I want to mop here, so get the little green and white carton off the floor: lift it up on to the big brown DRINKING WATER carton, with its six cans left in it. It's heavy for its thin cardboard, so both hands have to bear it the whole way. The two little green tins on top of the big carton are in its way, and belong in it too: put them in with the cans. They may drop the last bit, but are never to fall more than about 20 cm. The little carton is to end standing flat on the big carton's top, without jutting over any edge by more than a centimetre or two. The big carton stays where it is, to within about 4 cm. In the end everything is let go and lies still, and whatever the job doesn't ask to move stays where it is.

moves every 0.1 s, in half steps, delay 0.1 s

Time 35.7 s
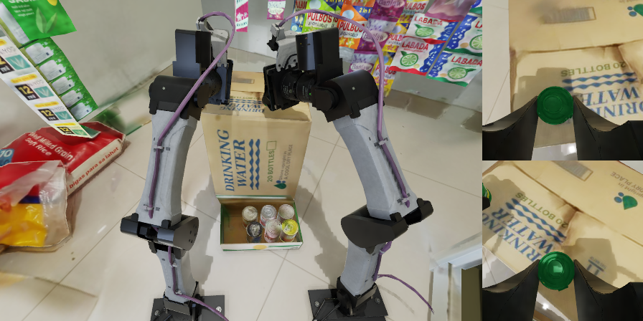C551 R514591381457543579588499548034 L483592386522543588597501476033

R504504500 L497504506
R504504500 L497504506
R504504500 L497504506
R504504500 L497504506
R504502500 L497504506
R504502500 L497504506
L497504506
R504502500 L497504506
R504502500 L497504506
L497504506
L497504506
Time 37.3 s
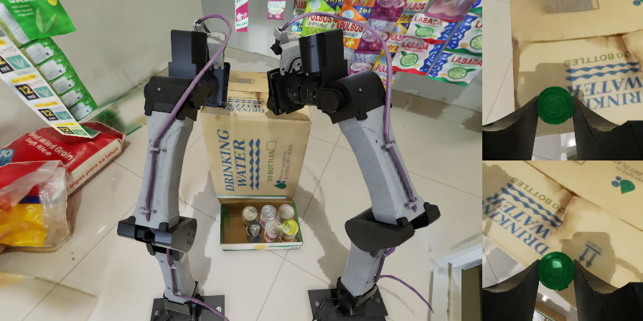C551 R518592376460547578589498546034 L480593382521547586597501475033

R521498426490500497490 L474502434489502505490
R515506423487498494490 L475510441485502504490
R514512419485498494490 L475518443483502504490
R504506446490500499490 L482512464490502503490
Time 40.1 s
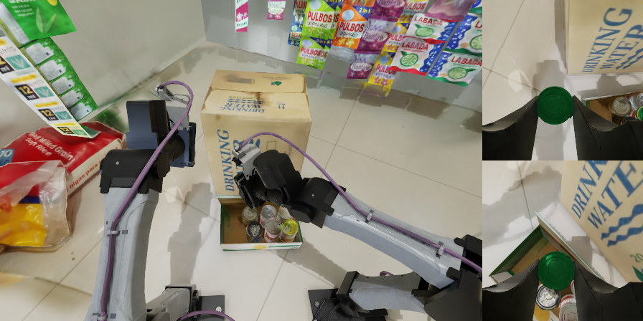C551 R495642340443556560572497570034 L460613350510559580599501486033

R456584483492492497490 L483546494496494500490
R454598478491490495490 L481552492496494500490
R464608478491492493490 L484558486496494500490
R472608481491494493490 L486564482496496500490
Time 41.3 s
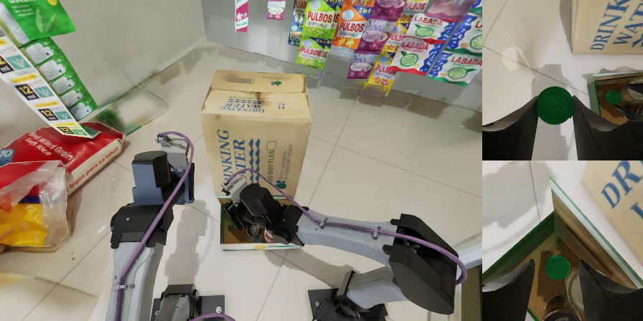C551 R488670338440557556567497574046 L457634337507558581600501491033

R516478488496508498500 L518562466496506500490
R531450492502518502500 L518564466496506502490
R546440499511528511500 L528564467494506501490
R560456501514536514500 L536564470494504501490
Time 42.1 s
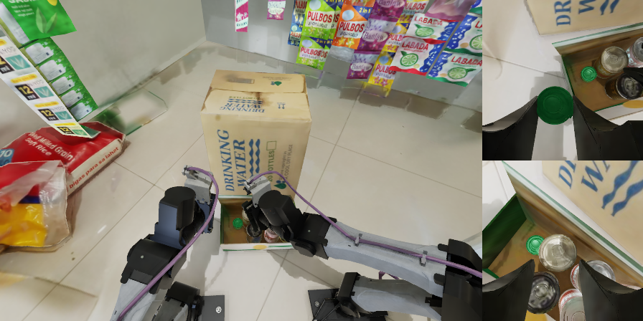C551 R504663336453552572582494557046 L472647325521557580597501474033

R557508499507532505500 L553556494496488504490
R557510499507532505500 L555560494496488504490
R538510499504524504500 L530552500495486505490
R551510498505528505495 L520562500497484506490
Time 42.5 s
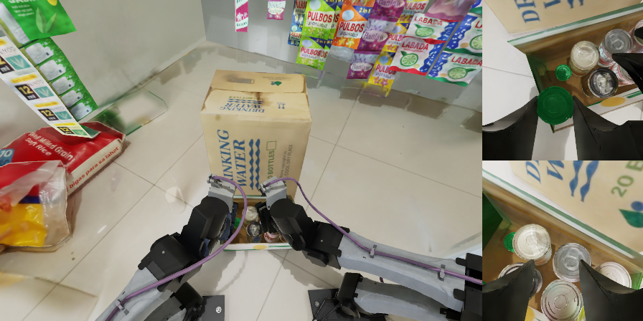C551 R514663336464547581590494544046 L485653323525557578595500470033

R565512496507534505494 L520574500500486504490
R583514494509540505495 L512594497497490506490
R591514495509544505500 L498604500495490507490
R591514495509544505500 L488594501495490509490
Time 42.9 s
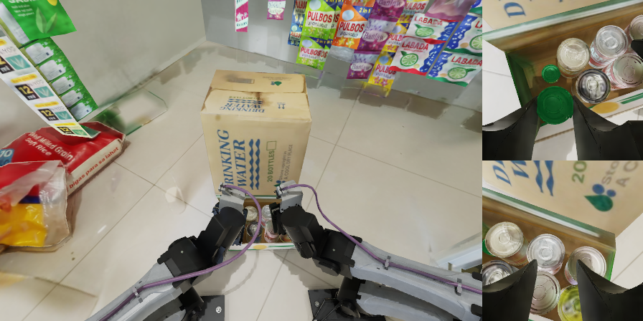C551 R524663336476541588596495529040 L490662323524556579596498472033

R591512497511546505500 L488584497495492509490
R575512499509538505500 L488558497497494508514
R559512499506532503500 L488540497497496508514
R536514500502520500500 L486514498499494506511
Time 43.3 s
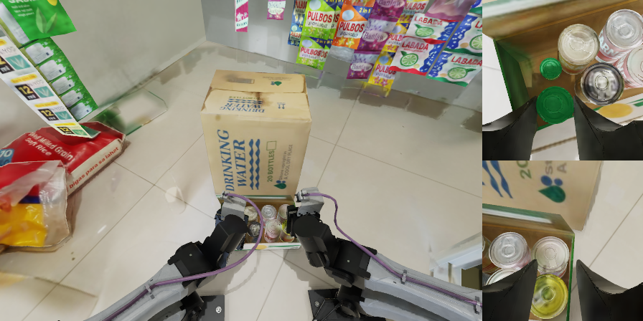C551 R537663335491534594599498510040 L490671323523557579596499473041

R522514501500514498500 L484502500501492506500
R512516499498508498500 L473490509507484507500
R508514499498506498500 L464476516516476504500
R506516499 L470476515514480502500
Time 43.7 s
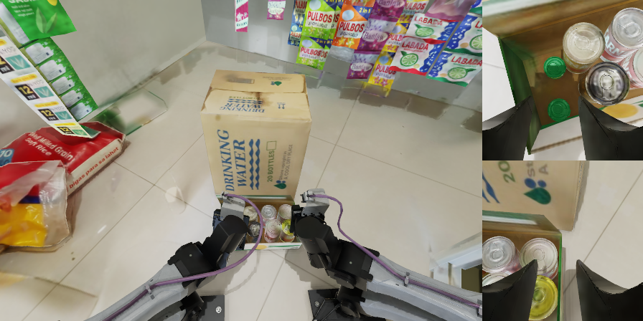C551 R540663335496533594600498505040 L488671324520557580597501476046

R504516498 L466484518518476502495
R504516498 L463492520518474502495
R504514498 L464498518518474502500
R502514498 L460514513513476506500
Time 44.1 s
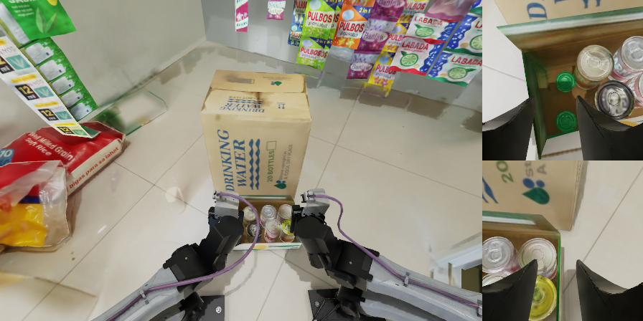C551 R540663335497532595600498504040 L485665327513547587599500485042

R502514498 L462522512509478507500
R502514498 L465524510509480507500
R502514498 L465522508509480507500
R502514498 L467522504505484509500
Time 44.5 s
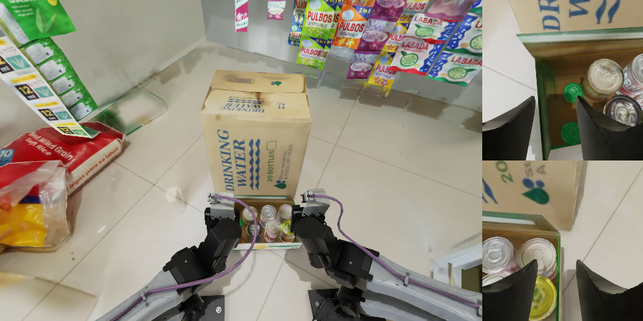C551 R540663335497532595600498503040 L482665329507540592600499493042

R502512498 L467522504505484509500
R502510498 L469522506507482507500
R500506500 L469524504505484509500
R500504500 L474524501501488510500
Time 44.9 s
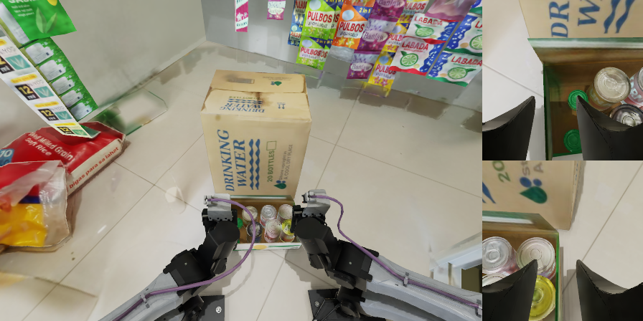C551 R541664335498532595600499502040 L480665330503536593600498497042

L478522499499490510500
L482522500499492510500
L482520500499492508500
L482522498497494508500
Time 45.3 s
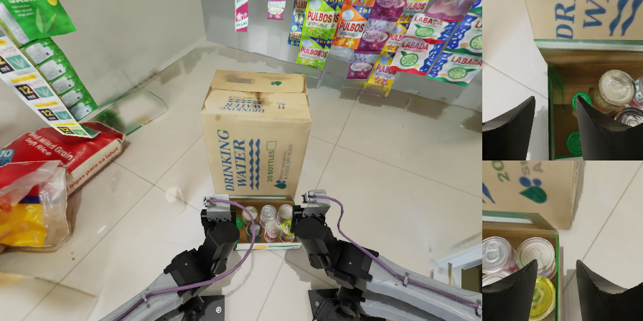C551 R541664335498533595600499502040 L480665330501535594600499500042

L484522498497494508500
L484524498497494510500
L484524498497494510500
L484522498497494508500
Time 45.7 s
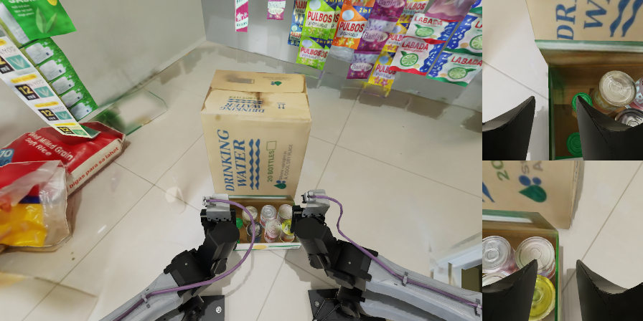C551 R541664335498533594600498502040 L479665331500535594600499500042

L484522498497494508500
L484522498497494508500
L484522498497494508500
L484522498497494508500
R500516502504502500500 L485524504501494508495
R500532504506506501500 L487524511505492507495
R504552500504506498500 L489536509505494507500
R505558493 L490552503499496510500
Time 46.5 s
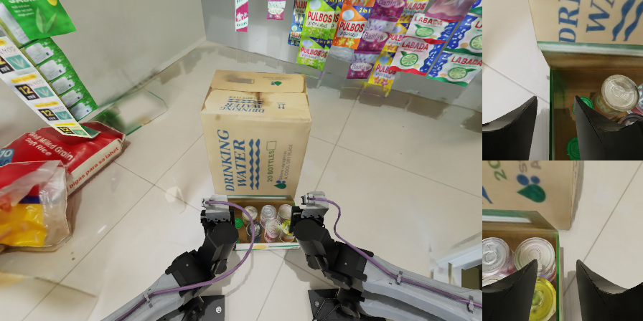C551 R541667335500531595600499500040 L479666332499531595600497502038

R503554490 L488564497497498512500
R501548490 L490564497497498510500
R503536490 L493558495497498508500
R505534489495498493500 L493552495495498507500
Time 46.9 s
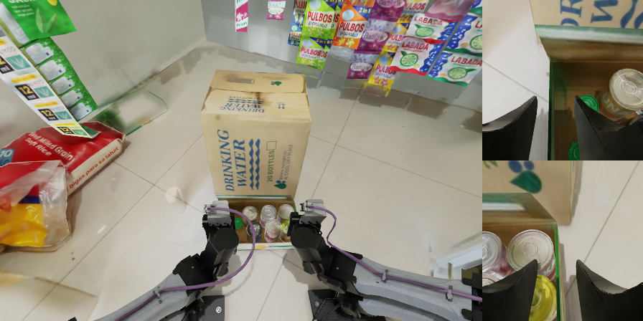C551 R541673335502527596600502497040 L479674332498530595600498503038

R503536488493494489478 L493538495495498507480
R503538488491494489478 L495526495497500506480
R507538489491494487470 L496516496498500504471
R509538489490494485481 L496512496498500504481
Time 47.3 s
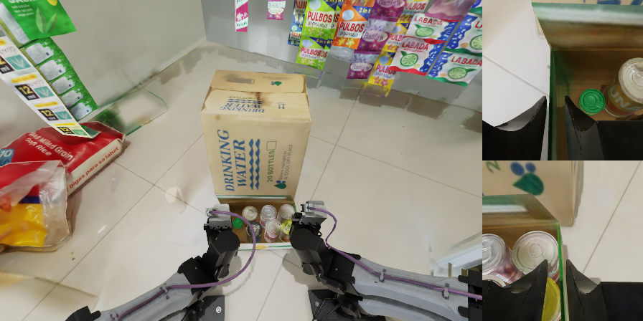C551 R540673335503525597600505496013 L478678332496531595600500504012

R505536489489492487493 L498510496498500504494
R501534488489492491500 L502512496
R499534488489492491500 L502512496
R499534488489492491500 L502512496
R499520492491492491496 L500498496
R498506496491492491496 L498484498
R498492500491492491496 L500472500
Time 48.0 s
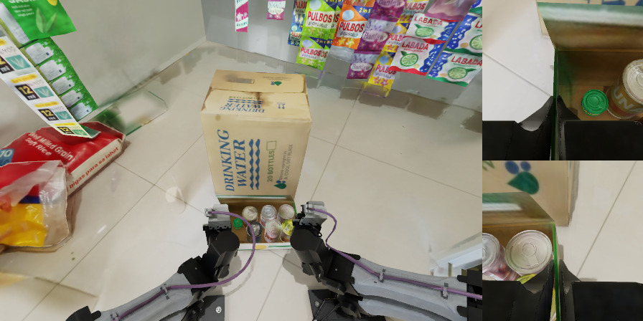C551 R541673335503526597600502496005 L477678332495531595600500505003

R494480503493492493496 L502462502499504506497
R495482505494494497496 L501464506501502506497
R497486506 L501466508504502504497
R497486506 L501466510505500505497
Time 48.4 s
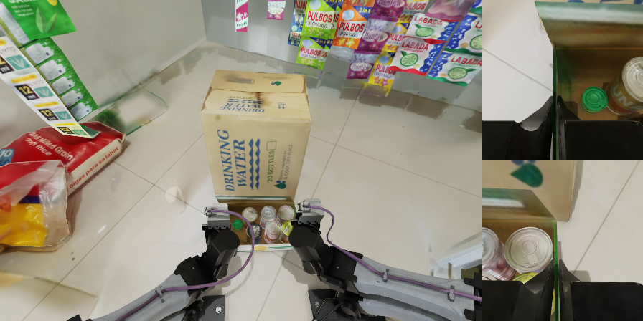C551 R540673335501531595600497500004 L477678331496535594600500504003

R499486506 L501466510505500505497
R499486506 L501466510505500505497
R499486506 L501466510505500505497
R499486506 L501466510505500505497
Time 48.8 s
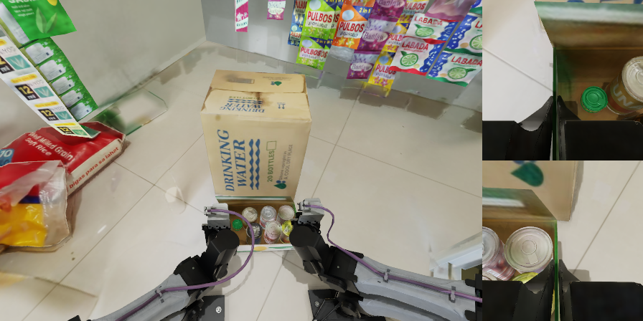C551 R540673335500531595600497501004 L477678331497535594600500503003

R499486506 L501466510505500505497
R499486506 L501466510505500505497
R499486506 L501468510505500505497
R499488506 L501466510505500505497
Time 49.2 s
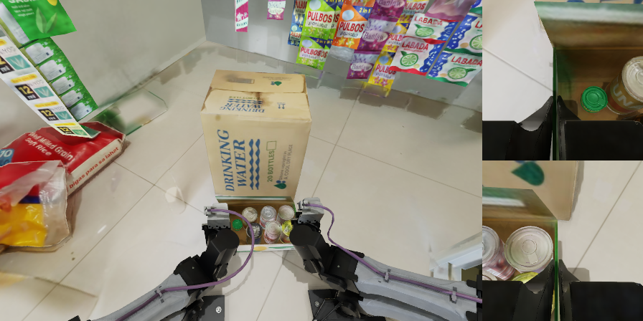C551 R540673335500532595600496501004 L477678331497535593600500503003

R500488504 L501466510507500505497
R500488504 L501466508507500505497
R500488504 L501468508505500505497
R500488504 L501468508507500505497
R500488504 L501468510507500505497
R500488504 L501468508505500505497
R500488504 L501468508505500505497
R500488504 L503466510507500505497
R500488504 L503468510507500505497
R500490504 L501468510505500505497
R500490504 L501468508505500505497
R502490504 L503468508507500505497
R502490504 L503466510507500505497
R502490504 L503468510505500505497
R502490504 L501468510505500505497
R502490504 L503468508507500505497
R502490504 L503468508507500505497
R502490504 L503468508505500505497
R502490502 L501468510505500505497
R502490502 L503466510507500505497
R502490502 L503468508507500505497
R502490502 L503468508507500505497
R502490502 L501468510505500505497
R502490502 L501468510505500505497
R502490502 L503468508507500505497
R502490502 L503468508507500505497
R502492502 L503468510507500505497
R502492502 L501468510505500505497
R502492502 L501468508505500505497
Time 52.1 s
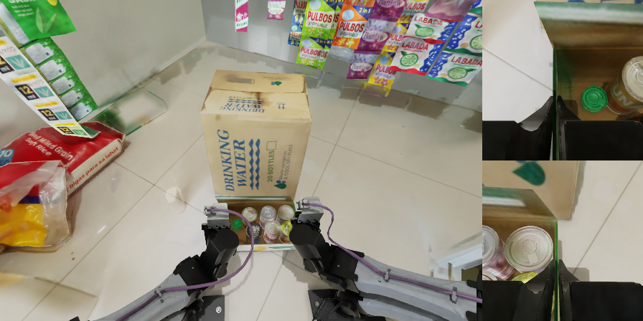C551 R540673335499532595600496502003 L477678331497535593600500503003

R502492502 L503468508507500505497
R502492502 L503466510507500505497
R502492502 L503468510505500505497
R502492502 L503468508505500505497
R502494502 L503468508507500505497
R502494502 L503468508507500505497
R500494502 L501470508505500505497
R500494502 L501470510505500505497
R502494502 L501468508505500505497
R502496502 L503470508505500505497
R500496502 L503470508505500505497
R502496502 L503470508505500505497
R502496502 L503470508505500505497
R502496502 L503470508505500505497
R502496502 L503470508505500505497
L501474508505500505497
L501480506
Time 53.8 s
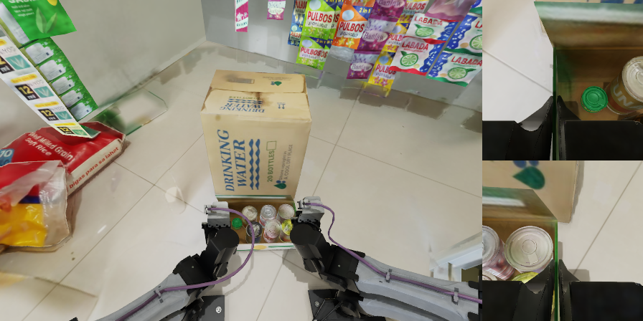C551 R540672335500531595600497501003 L477676331496535594600502503003

R500506500 L500488504
R500506500 L500490504
R500506498 L500490504
R500506498 L502490502
R498494500 L502480504
R498484500500500498497 L499468506
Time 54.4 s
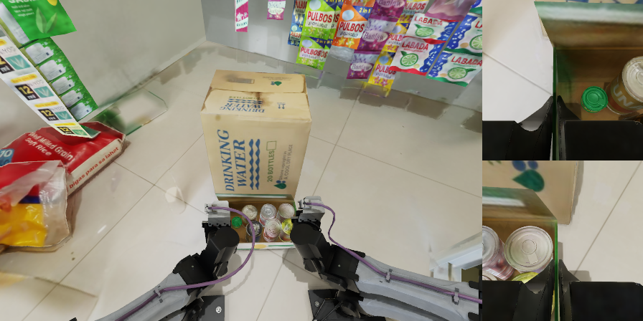C551 R540672335500531595600497500004 L477675332496534594600503503003

R496454502502502498497 L497442510504502500497
R494432503 L496422514506502499497
R493404505504504500497 L496396518508504499497
R491390507506504501497 L494380519508506499497
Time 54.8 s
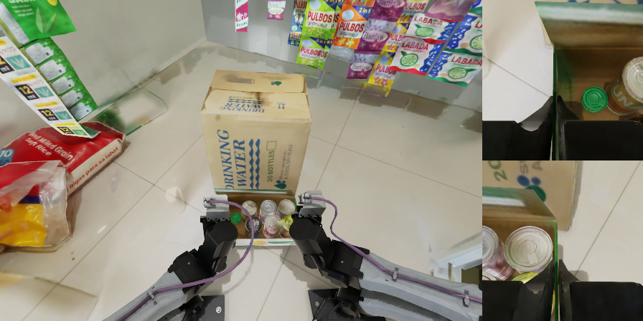C551 R540664336502531595600497499004 L476667333496534594600503503003

R489382507506504501497 L492372519510506499497
R487380507506504501497 L492370519510506501497
R487382507506504501497 L492374519508506501497
R487386507506504501497 L492376519506506501497
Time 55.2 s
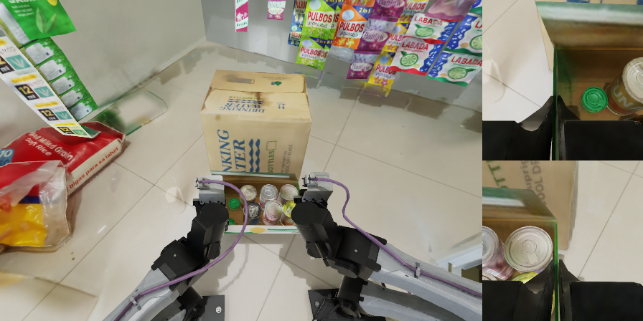C551 R538640337504527596600498496004 L475643336499530595600502501003

R487386507 L492376519506508501497
R487386507504504498497 L492376519506508501497
R487386507504504498497 L494378519506508501497
R485386506504504498497 L492378519506508501497
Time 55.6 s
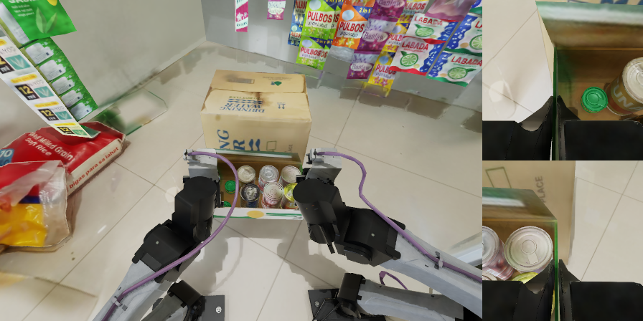C551 R537622339506525597600498494004 L474625339501528596600502498003

R485386506504504498497 L492380519508508501497
R485386506504504498497 L492378519508506503497
R485388506504504500497 L492378517508506503497
R483388506506504501497 L490378519508506503497
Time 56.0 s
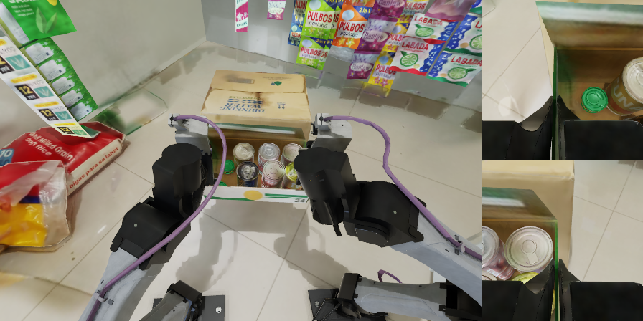C551 R536598340510523597600497491004 L472602343504526597600501495003

R481390508506504501497 L490380519508506503497
R481388508506504501497 L490380519508506503497
R489400527506504501497 L498392538508506503497
R493412545506504501497 L501404559508506503497
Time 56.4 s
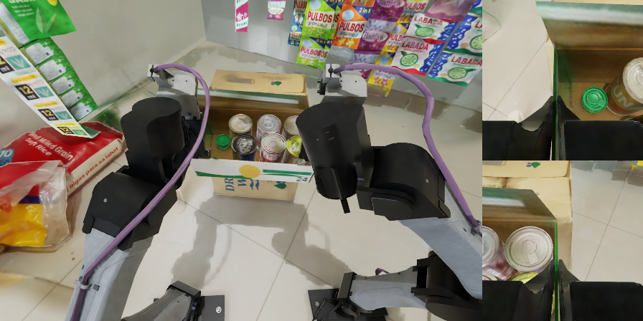C551 R534580341511520597599498489004 L471584345506523597600502494003

R496440564504502498497 L507432573506506503497
R497462572502500496497 L511456578504506502497
R493480562501496494497 L505474561
R490494567500492496497 L501486563504500502497
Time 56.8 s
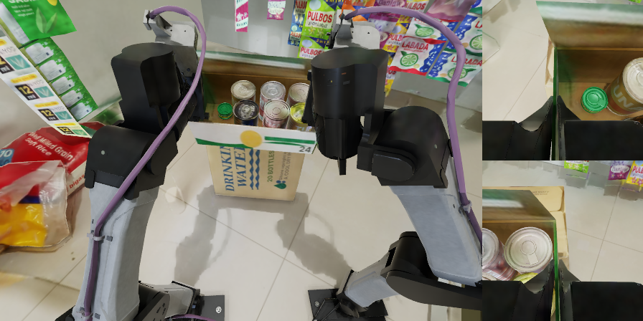C551 R536567351517515597599500483004 L473571358510519598599502490003

R489502577500490496497 L500492570
R487508561498490498497 L498498554
R486514565498490498497 L499504560504500502497
R487512575500488500496 L498500566506500503497
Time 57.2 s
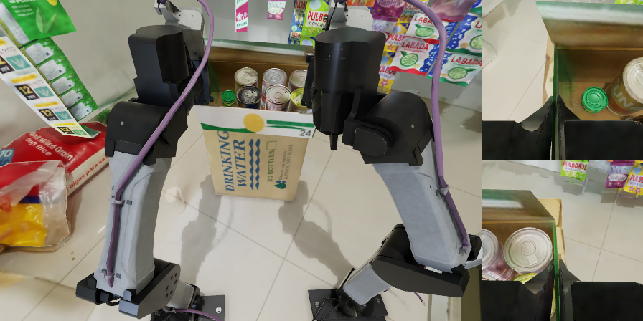C551 R538567361518514597598498482004 L474571368510519598599501490003

R485508561500488500496 L496494552506500503497
R486514567498488500496 L499500560
R485510577500488500496 L498496566506498503497
R485506561502486500496 L496492550508498503497
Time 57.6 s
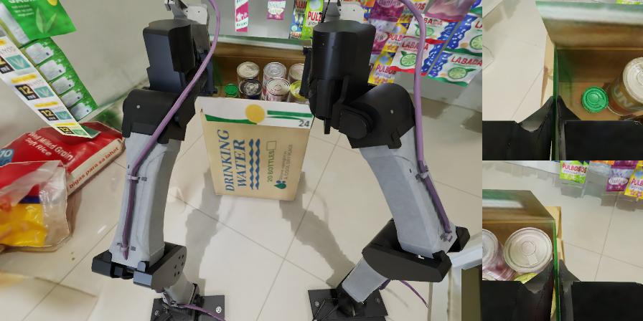C551 R539568371519514597598498481004 L476572378510519598599501489003

R482512564500486502496 L494496554506498503497
R484512569500486502496 L495494556506498503497
R481508556502486502496 L495490546508498503497
R480520550498486502496 L492504537502498502497
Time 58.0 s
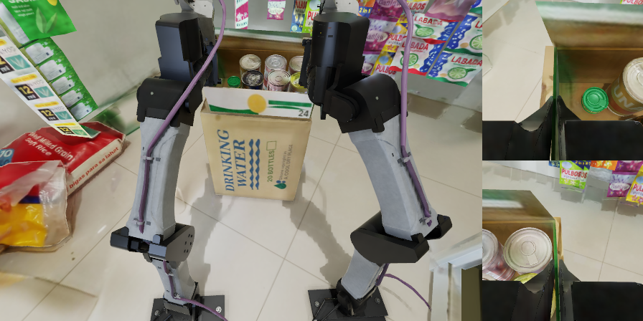C551 R541569380520513597598498480004 L477573388510517598599501489003

R479524544496486504496 L490508531500498504497
R479528540494486503496 L491512527498498504497
R480534536491486505496 L491518523496498504497
R479532526491486505496 L492518515
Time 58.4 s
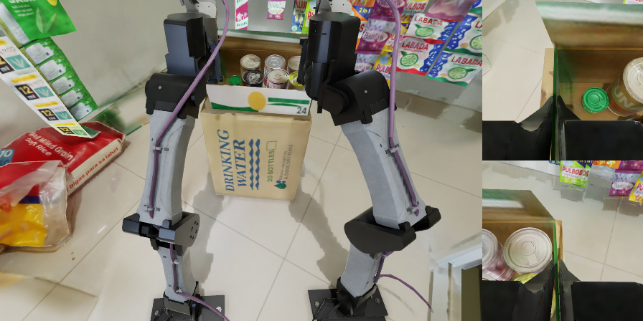C551 R541572386519516597598497481004 L478577393510520598599502490003

R479526522493486505496 L493512511498500502497
R480524518493486505496 L491512509
R480528518493488505496 L491512509498500502497
R480530520491488505496 L493518511494500503497
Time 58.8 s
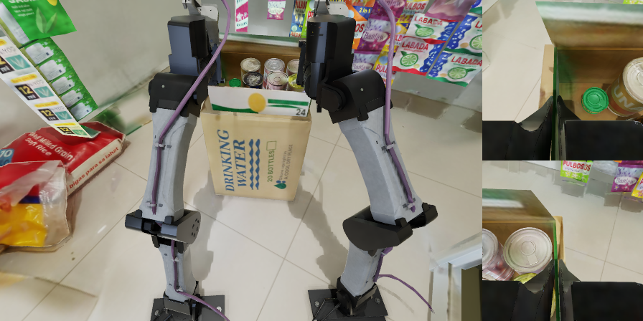C551 R541574388519518597598497481004 L478579395510522597599502490003

R478532519491486505496 L491518509496498504497
R477532521493488505496 L490518513
R477534521493488505496 L490522513
R477536523494488503496 L489524511496498504497
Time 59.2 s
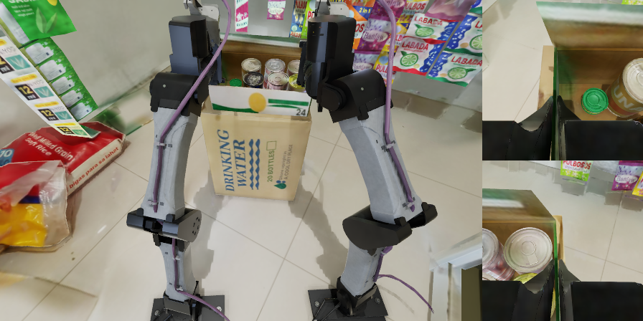C551 R542575389519519596598498481004 L478579396510522597599502489003

R476534519494486503496 L487522509494498503497
R476532515492486503496 L487520505496498504497
R476532513492486503496 L490516503
R476530513491486505496 L490518503
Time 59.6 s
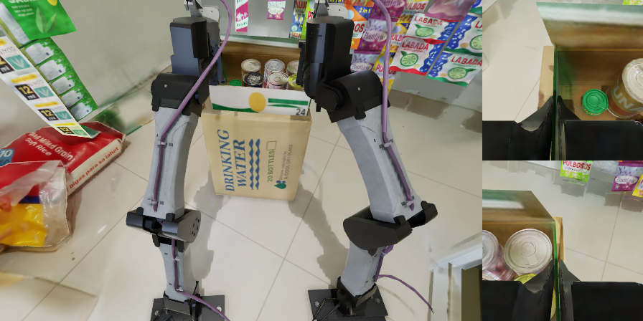C551 R541575390519518596598497481004 L478580397510522597599502489003

R477530511492486503496 L490516503
R477530511493486505496 L490516503
R477530511494488503496 L490516503
R477530511492486503496 L490516503
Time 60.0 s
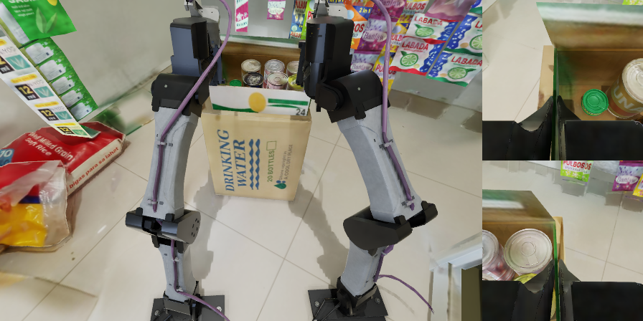C551 R541576390519518596598498481004 L478580397510522597599502489003

R477530511492486503496 L490516503
R477528511492486503496 L490516503
R477528511492486503496 L490516503
R477528511494486503496 L490516503
R477528511494488503496 L490516503
R478530512492488503514 L490516503496498504514
R478528512492488503500 L490518503
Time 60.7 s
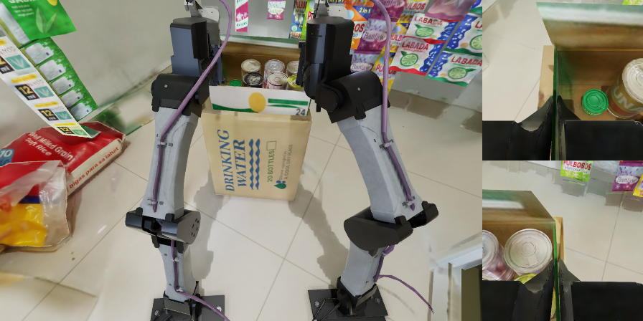C551 R542575390519518597598498481005 L478580397510522597599502489004

R477530511490486503500 L490518503
R456550513484478498491 L498528502490500499491
R439556519480472496500 L500522502492502497504
R431558524479470493506 L496512502494500497506
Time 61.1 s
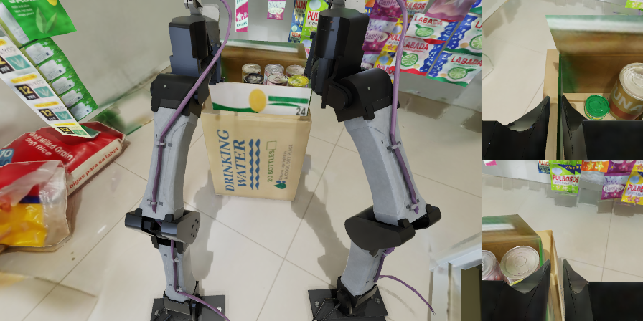C551 R547569388526511596596503474009 L477579397509520598599505490011

R428546526485470492513 L494500503498498496507
R425552537485470488508 L502486504505500495500
R422548545488470480500 L503470510515500492500
R420534543493468477500 L505462511519500490500
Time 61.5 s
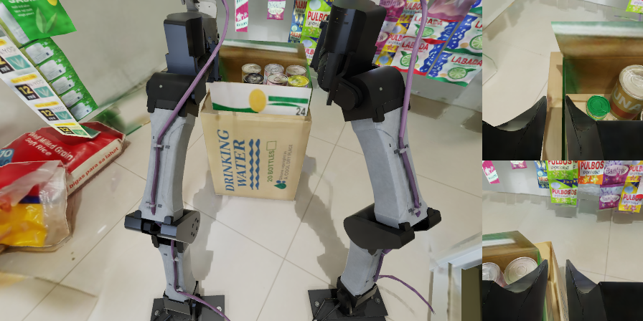C551 R549561386528504596596509472018 L476575396508516598599505491018

R416540514489468475505 L503478478513502491505
R411554485483466474505 L497492441505504493505
R415564486479466475500 L497494439501504492500
R423560471480468480500 L498488429503504492500
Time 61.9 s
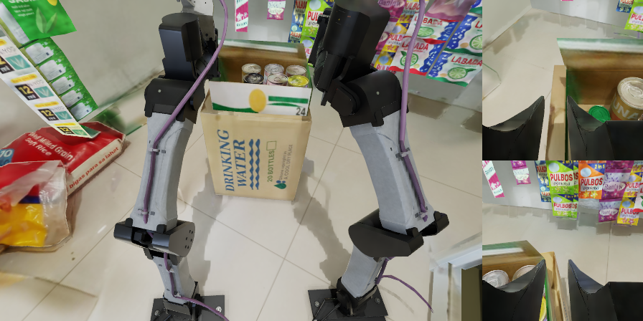C551 R546556383528496596596508473023 L475570393507507599600505492023

R422566463478470481500 L502504430499504494500
R414574458476468481500 L502524430493504495500
R416572462476470481506 L506522434495504493506
R419572470476472479506 L509520443495506493506
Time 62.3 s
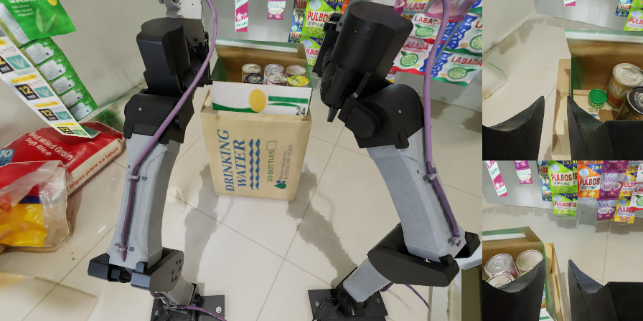C551 R546554370527495596596508474024 L472566380506505600600505494024

R420576482476472479500 L509520455495506493500
R418580494475470477500 L512524467495506495500
R417580502475470475500 L515530476491506495500
R414580512477470475500 L516534486491506495500
